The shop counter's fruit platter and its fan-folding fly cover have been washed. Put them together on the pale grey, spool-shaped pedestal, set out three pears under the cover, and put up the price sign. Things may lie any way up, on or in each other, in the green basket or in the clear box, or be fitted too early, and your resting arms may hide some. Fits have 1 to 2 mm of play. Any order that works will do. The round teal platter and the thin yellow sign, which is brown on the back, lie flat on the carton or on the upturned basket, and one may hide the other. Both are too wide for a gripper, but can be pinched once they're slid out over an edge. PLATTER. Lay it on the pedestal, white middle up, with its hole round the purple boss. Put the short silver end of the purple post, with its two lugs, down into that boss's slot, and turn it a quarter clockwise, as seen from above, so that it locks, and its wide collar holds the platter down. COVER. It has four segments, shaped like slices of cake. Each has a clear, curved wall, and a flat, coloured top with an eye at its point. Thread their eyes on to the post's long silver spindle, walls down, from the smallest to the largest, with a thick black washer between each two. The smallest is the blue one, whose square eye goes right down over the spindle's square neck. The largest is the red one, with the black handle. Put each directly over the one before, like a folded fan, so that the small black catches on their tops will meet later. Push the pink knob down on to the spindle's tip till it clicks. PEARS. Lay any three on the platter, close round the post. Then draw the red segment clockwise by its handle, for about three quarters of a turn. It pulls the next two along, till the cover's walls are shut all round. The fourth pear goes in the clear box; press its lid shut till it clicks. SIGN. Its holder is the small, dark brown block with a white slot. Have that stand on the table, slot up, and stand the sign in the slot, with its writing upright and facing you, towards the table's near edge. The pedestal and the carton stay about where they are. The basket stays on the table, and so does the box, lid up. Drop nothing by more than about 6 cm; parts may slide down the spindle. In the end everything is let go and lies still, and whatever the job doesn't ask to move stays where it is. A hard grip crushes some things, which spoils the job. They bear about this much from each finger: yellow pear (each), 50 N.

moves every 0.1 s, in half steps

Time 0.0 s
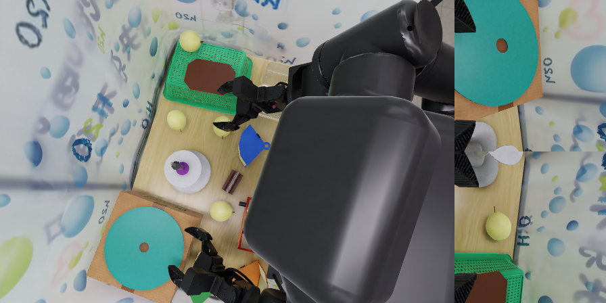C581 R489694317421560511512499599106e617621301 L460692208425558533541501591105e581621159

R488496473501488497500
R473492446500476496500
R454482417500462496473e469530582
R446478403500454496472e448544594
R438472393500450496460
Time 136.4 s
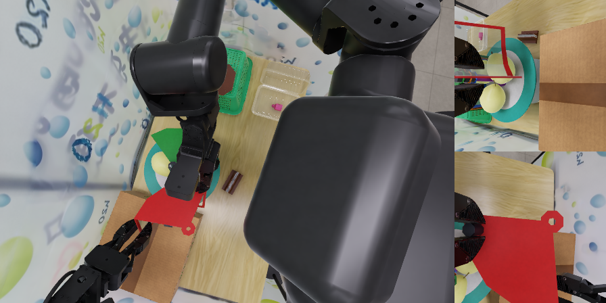C581 R481656251487586451403500526016e505595354 L446662228525582551407506536022e481592129

L491470482500500500508
L483440466
R501474508501504497490 L477444440
R502450516504510494490e494444507 L479462422
R488412537509518495490e493404509 L483484397
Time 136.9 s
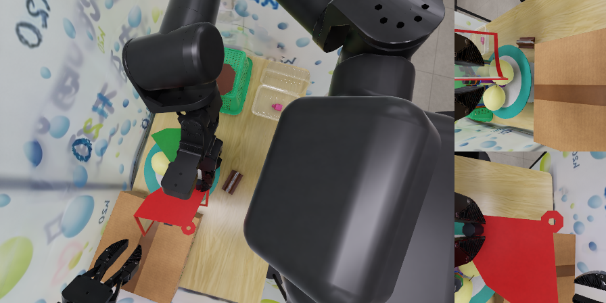C581 R484649253489588453405504531016e505587355 L443651214526582552407506537027e487586124

R487388552514524493490 L482496385
R480384567519532493490 L488504400
R482390577524538491490 L494506427
R484424594529544487490 L500504466
R487454607535548485490 L502506489
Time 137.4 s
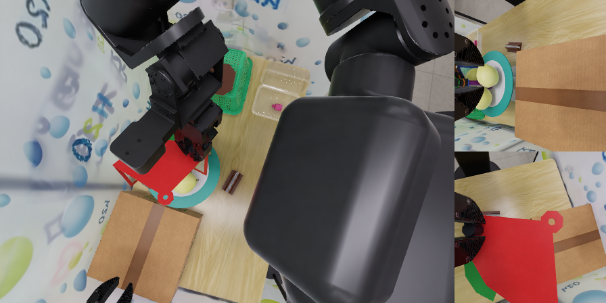C581 R483625271490596476421507561016e510558356 L440651196524582552407505536027e496582119

R494510609534544483490 L506504500
R498552603533538485490 L504504499
R508574574525526486490e507484497 L504504499
R508576544515516490490e495494493 L504504500
R506578528512512491490 L504502500
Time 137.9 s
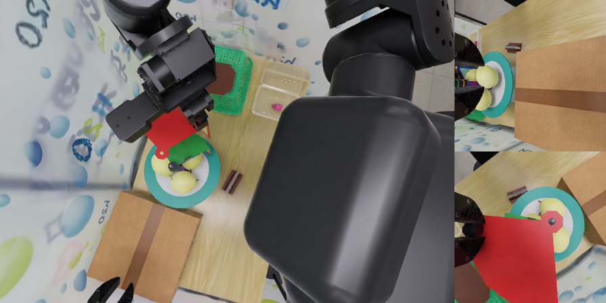C581 R482637289496600498439499579016e514550356 L440651195525582552407506536027e496582119

R506584517510510492490
R507594508508506493490
R508600504506504493490
R509572496504502494490
R509542490
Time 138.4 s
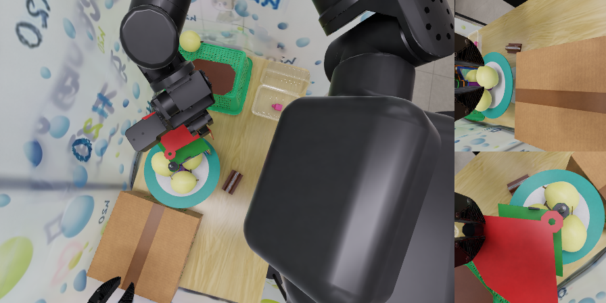C581 R482659290500600504444497583016e506560354 L440651196525582551407506536027e496582119

R502518495
R503508501
hold
hold
R499508485
R497514469
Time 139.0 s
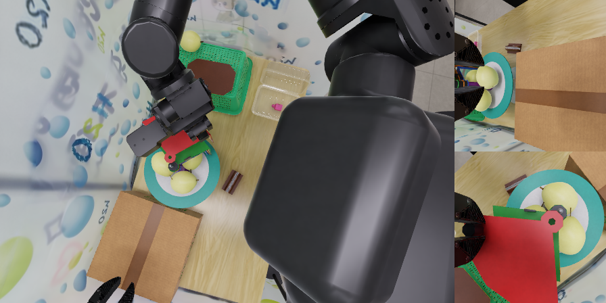C581 R482661288500600504444497583016e503562352 L440651195525582551407506536027e496582119

R499514468
R497512475
R498506488
hold
hold
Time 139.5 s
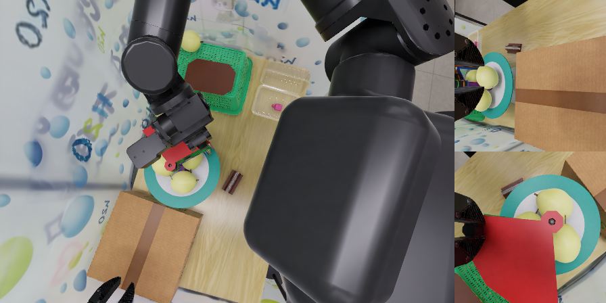C581 R482663284501600504444497583016e499563349 L440651195525582551407506536027e496582119

hold
R501504502
R501510502
R502512499
R502512499
R502512499
R503512501
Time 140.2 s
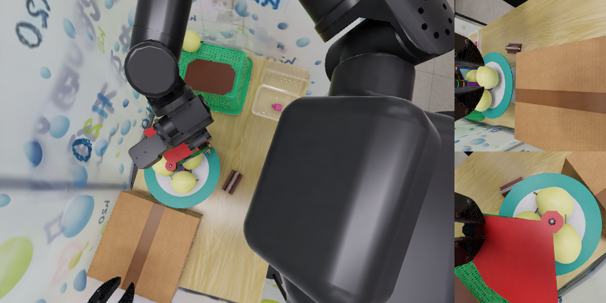C581 R482665284500600505444496583016e499564349 L440651195525582551407506536027e496582119

R503508501
hold
hold
hold
R500520500494500500490
R500540500489500500490
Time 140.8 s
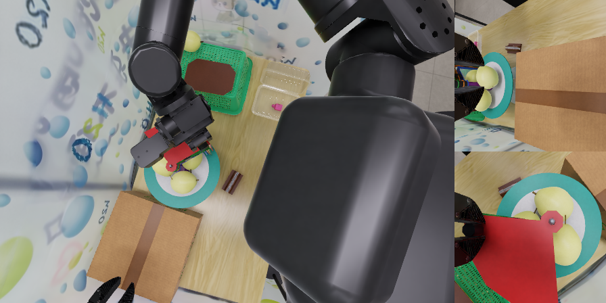C581 R481669284500600502443499582016e499566350 L440651195525582551407506536027e496582119

R503526501493500498530
R502506499497500499530
R500496500500500500540
R502494499500500500534
R500496500498484501523
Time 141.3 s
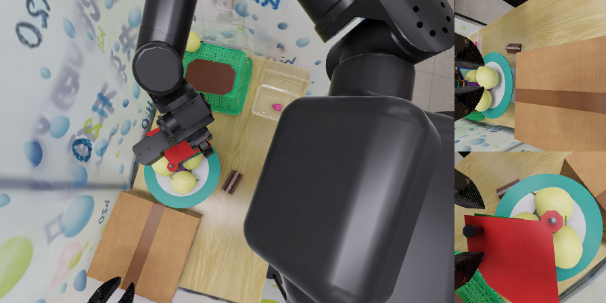C581 R482671283501600500444501583058e500569351 L440651195525582551407506536027e496582119

R501498502497468503512
R500492500496448506500
R504488499493432505500
R503488497493428505500
R503490497491430504500e510544515
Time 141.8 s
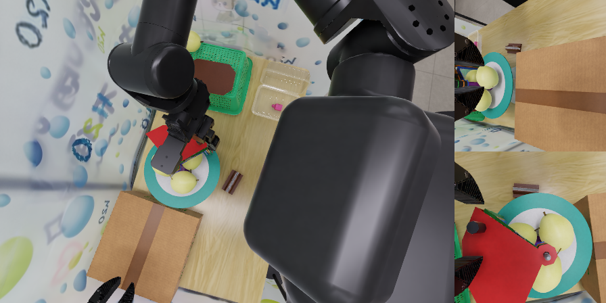C581 R481669284497600494408500539070e500571352 L440651195525582551407506536027e496582119

R506492493490428502500e522538526
R509492495489428500500
R512492498489420500500
R511490502491412499500e552444536
R517492511492402496500e552444532
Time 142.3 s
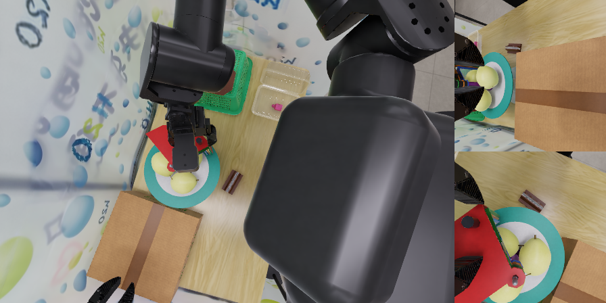C581 R479668282500599483400499492070e506571357 L440651195525582551407506536027e496582119

R522494518494398496500e544458526
R521500526497402493500e530478517
R512504527499414492500
R500504517497426493500
R496502508495430493500
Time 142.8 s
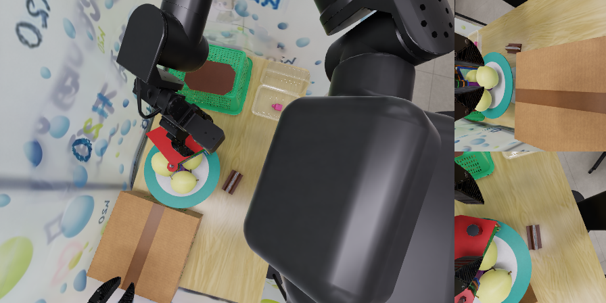C581 R482666284521597486444500417070e509567358 L440651195525582551407506536027e496582119

R495502504495430493500
R496502501496430491500e450530463
R496502500498430490500e444536453
R495504493496432491500
R494504496499430492500
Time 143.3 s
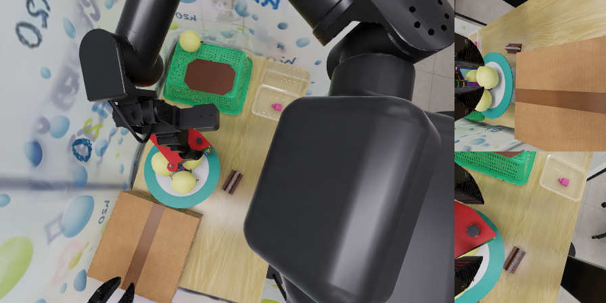C581 R482666284533594502507500400070e496572346 L440651195525582551407506536027e496582119

R495504498501430491500
R496504495503430490488
R496506495504428492488
R498506494502444495477e469534439
R500504494502460495483e483530460
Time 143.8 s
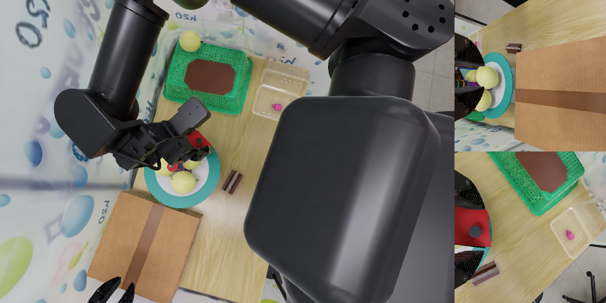C581 R481667285531592525562500422052e484578329 L440651195525582551407506536027e496582119

R502504495500480496489
R502502495
hold
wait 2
R500506500
R501514502
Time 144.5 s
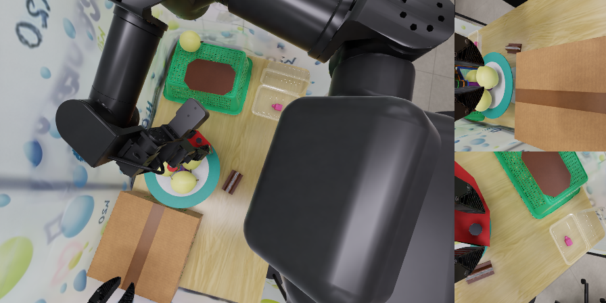C581 R481668284531591527567500425045e483580326 L440651195525582551407506536027e496582119

R501510502500500500460
R500504500500500500460
R499500498500500500466
R500500500500500500484
R500500500500500500484
R500500500500500500484
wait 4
R504498494500506500505
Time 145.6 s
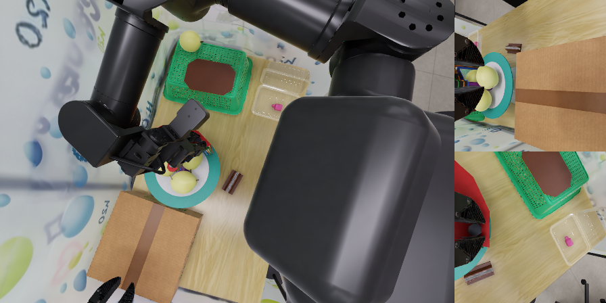C581 R481669284531591527566500425017e484581327 L440651195525582551407506536027e496582119

R507496489500514500500
R517496477500532500500
R523496466500544500500
R521496458500550500500
R519496454498554501500e519506540
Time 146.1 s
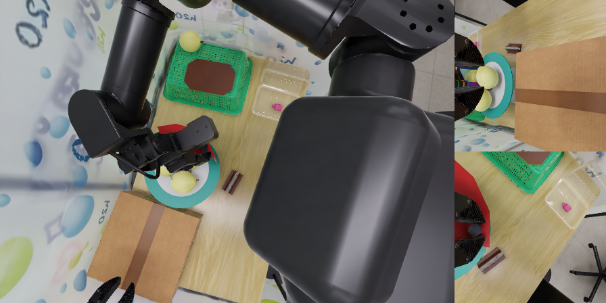C581 R486669276539591514535500406017e486579332 L440651195525582551407506536027e496582119

R514498452499554503500e522510541
R511498449500554500500
R504496447500554500500
R500496449500554500500
R494496449498554501500
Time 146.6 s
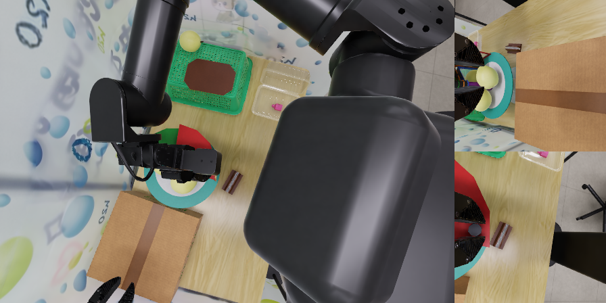C581 R488669264541591496489500401017e490580339 L440651195525582551407506536027e496582119

R488496451499552503500e513508518
R482496453501554502500e510512515
R482496451498554501500
R475498456498552501500
R471498457500554500500
